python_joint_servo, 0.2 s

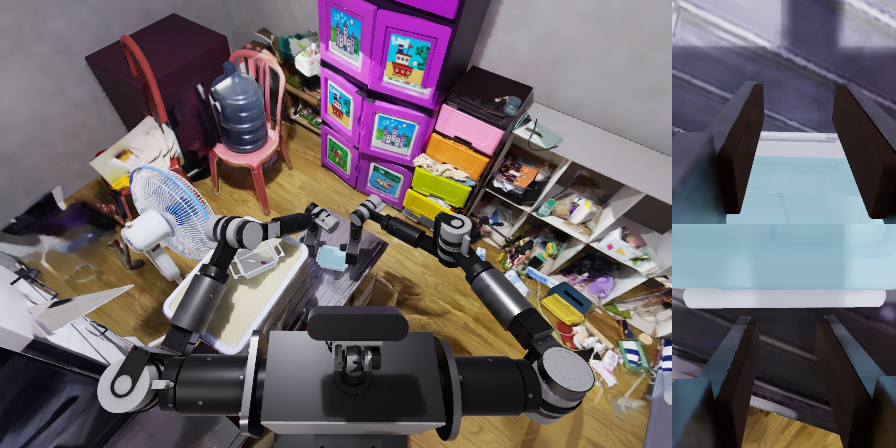R joints -15 110 -8 -26 87 76 -31, 555 -44 49, 1 0 -100, 98 -19 1, 22. L joints -11 110 64 -51 -153 54 -121, 586 114 47, 0 1 -100, 98 -19 0, 27. Camera -146 41 1333, 56 -1 -83, 0 -100 1
right.servo_j([-0.256, 1.919, -0.147, -0.461, 1.510, 1.327, -0.546])
right.gripper.move(0.022)
left.servo_j([-0.197, 1.914, 1.121, -0.893, -2.666, 0.942, -2.103])
left.gripper.move(0.027)

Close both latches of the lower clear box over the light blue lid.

right.servo_j([-0.257, 1.919, -0.147, -0.460, 1.510, 1.327, -0.547])
left.servo_j([-0.176, 1.888, 1.048, -0.897, -2.562, 0.954, -2.155])
left.gripper.move(0.028)
